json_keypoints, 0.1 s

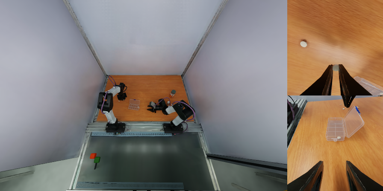R 202 -45 60, 15 90 -42, 98 -17 -2, 36. L 315 255 49, -2 -1 -100, 36 -93 0, 10. Camera -162 6 967, 50 0 -86, 0 -100 0
{"right": {"points": [184.0, -152.1, 109.8, 174.4, -39.7, 60.3, 229.3, -49.3, 59.2]}, "left": {"points": [317.4, 255.6, 169.3, 321.0, 240.8, 49.3, 310.0, 269.1, 49.3]}}

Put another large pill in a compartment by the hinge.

{"right": {"points": [183.8, -151.9, 109.9, 174.2, -39.5, 60.4, 229.2, -49.2, 59.2]}, "left": {"points": [285.8, 229.1, 175.4, 286.8, 217.0, 55.3, 281.6, 242.6, 55.5]}}
